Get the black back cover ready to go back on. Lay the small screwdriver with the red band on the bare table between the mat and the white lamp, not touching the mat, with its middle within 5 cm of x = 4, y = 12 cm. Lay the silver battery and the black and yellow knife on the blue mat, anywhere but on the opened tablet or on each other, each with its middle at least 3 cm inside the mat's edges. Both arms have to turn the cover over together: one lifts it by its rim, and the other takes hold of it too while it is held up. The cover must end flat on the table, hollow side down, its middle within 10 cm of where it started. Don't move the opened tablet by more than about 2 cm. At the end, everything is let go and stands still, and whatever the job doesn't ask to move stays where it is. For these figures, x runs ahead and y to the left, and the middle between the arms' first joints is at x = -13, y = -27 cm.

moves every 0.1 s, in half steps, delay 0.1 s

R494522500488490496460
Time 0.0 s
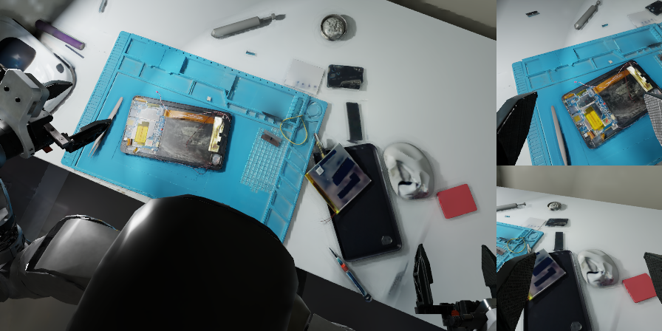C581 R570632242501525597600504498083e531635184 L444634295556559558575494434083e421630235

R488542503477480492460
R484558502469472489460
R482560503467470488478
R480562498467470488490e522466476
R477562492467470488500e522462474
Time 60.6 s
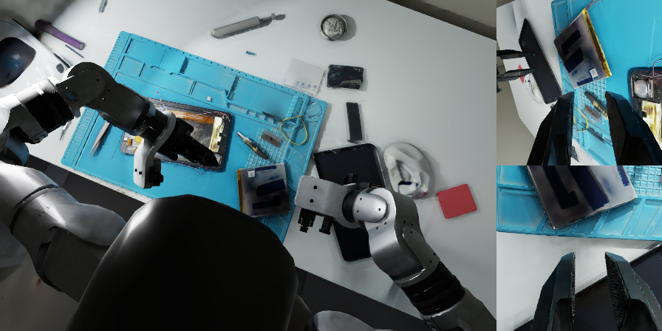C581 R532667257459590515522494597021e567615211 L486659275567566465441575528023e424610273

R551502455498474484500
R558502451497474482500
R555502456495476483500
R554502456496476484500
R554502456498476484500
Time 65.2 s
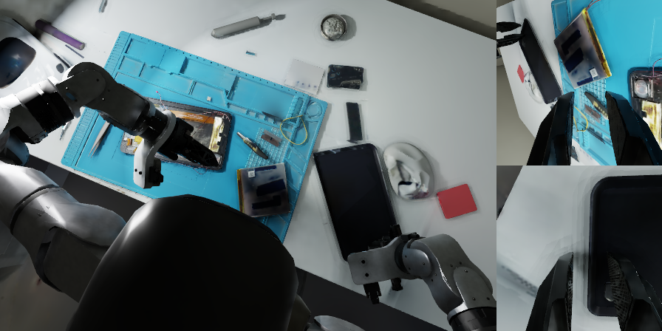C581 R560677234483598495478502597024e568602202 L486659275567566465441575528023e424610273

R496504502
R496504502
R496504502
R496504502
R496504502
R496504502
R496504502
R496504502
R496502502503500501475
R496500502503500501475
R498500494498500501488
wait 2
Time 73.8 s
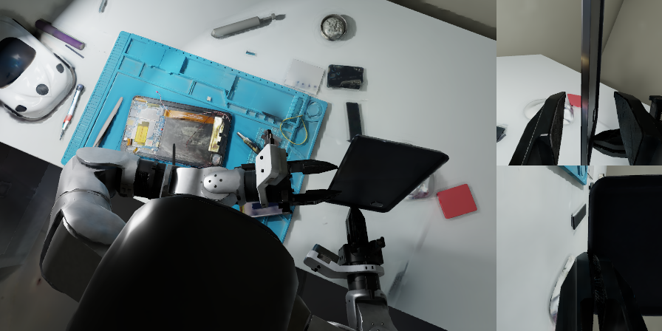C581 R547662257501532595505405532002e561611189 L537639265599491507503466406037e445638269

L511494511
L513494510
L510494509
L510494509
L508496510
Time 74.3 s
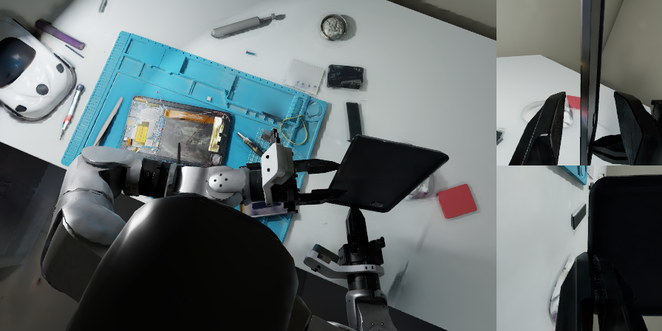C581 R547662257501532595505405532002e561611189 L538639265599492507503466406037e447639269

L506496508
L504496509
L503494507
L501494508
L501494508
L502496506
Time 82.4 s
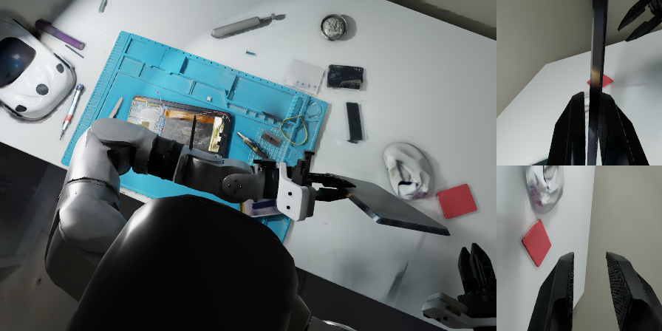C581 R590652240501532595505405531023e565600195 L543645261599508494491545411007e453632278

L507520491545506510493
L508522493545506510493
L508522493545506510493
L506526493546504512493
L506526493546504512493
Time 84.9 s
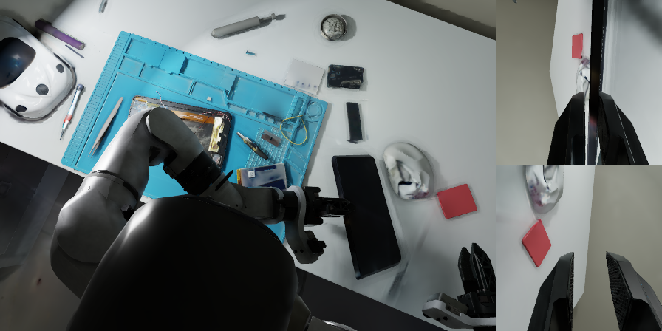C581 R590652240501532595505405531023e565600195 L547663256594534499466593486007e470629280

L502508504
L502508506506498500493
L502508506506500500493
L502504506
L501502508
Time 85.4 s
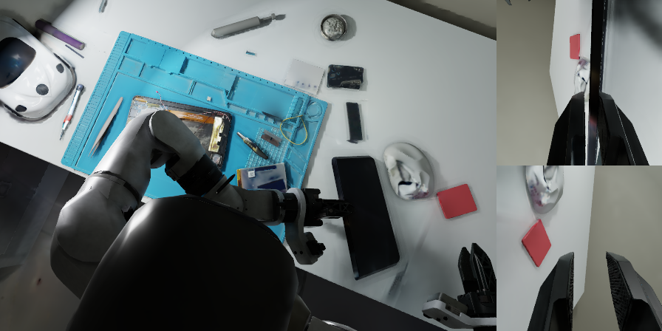C581 R590652240501532595505405531023e565600195 L547664255594534500466593488007e470629280

L500500506
L500500506
L500500506
L500502506
L500500506
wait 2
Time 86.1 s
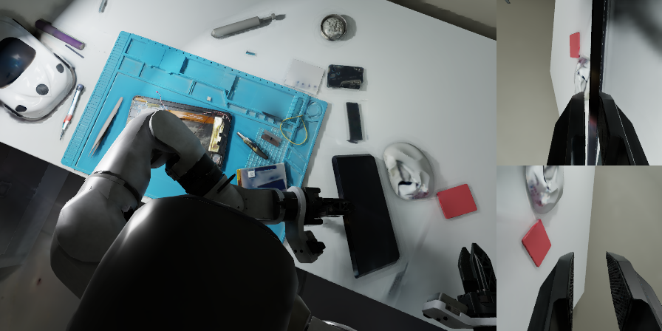C581 R590652240501532595505405531023e565600195 L547664256594534500466594489007e470629280

hold
L496512500500500506515
L493524499499500513515
L490530497499500518512
L490534497498500520500
L490534496498500522500
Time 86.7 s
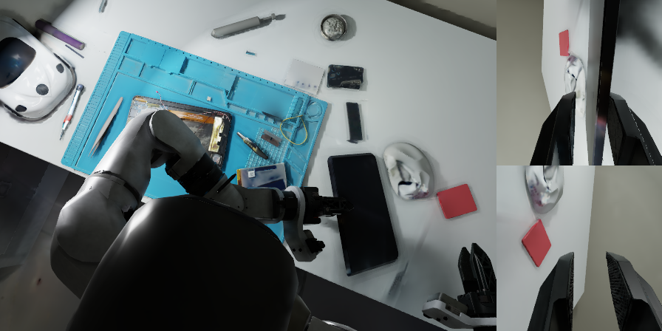C581 R590652240501532595505405531023e565600195 L545668256591541500459591489021e470629280

L490534496498500522500
L485532495498502520500
L481532495498502520500
L485524495498502516500
L478516498499500509500
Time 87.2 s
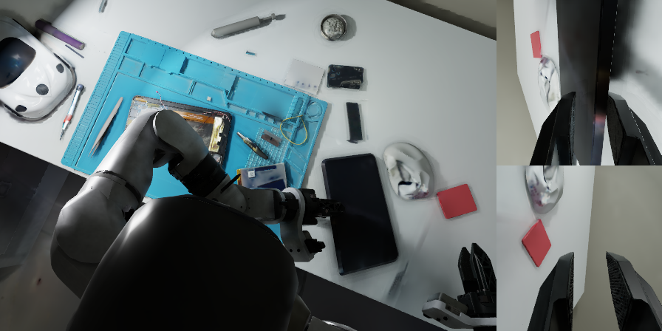C581 R590652240501532595505405531023e565600195 L542675256584554499446584489021e471629280

L471508499
L474502495
L480492498
L479484502498504501500
L476478505498506501500
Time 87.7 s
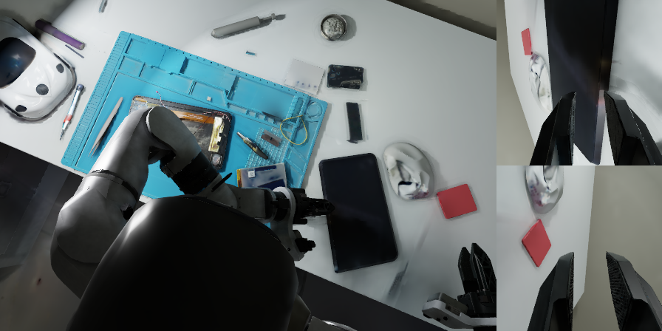C581 R590652240501532595505405531023e565600195 L538674257584555499445583490021e468627282

L476478504498508501500
L480480498498508501500
L483480501498508501500
L484478502498508501500
L484474504496510502500
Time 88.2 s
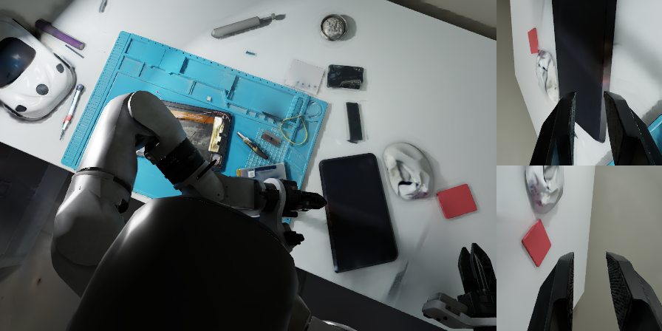C581 R590652240501532595505405531023e565600195 L533669259583555495445583493021e463622285

L484472502496510502500
L484472504496508502500
L484472502496508500500
L485472506497508499500
L486472503496510500500
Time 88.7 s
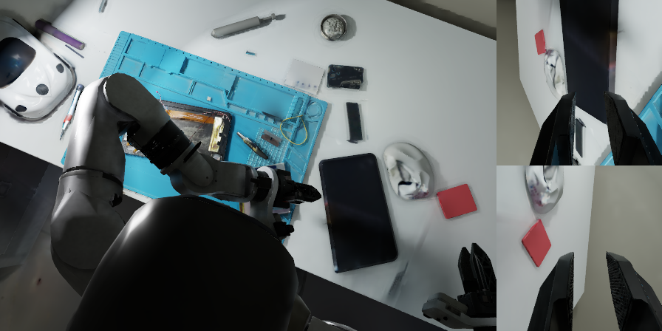C581 R590652240501532595505405531023e565600195 L530664261583555491444583496021e459616288

L491480499496506502500
L495492498
L498498496
hold
hold
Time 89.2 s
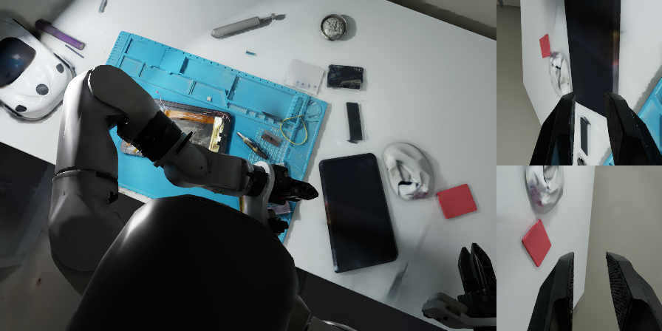C581 R590652240501532595505405531023e565600195 L529661261582555487444583497021e457613289

hold
hold
hold
hold
hold
hold
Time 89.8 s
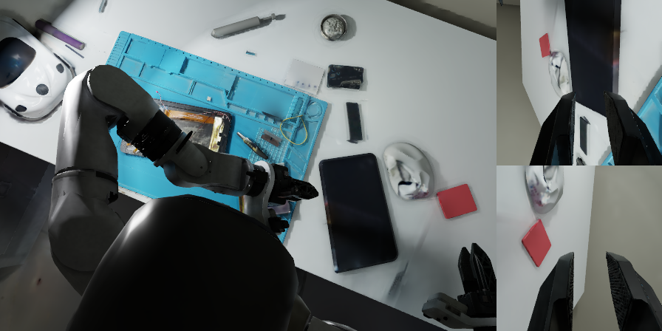C581 R590652240501532595505405531023e565600195 L529661261582555487444583496021e457613289

hold
hold
hold
hold
hold
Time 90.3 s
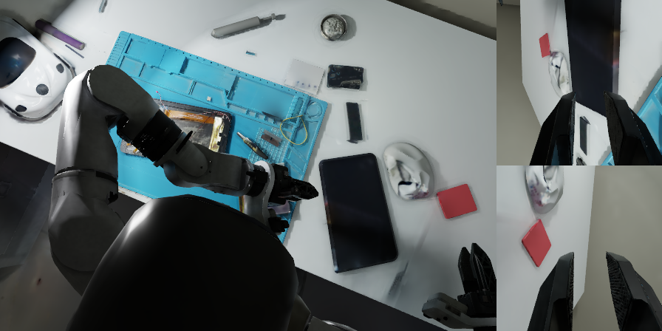C581 R590652240501532595505405531023e565600195 L529661261582555487444583496021e457613289

done
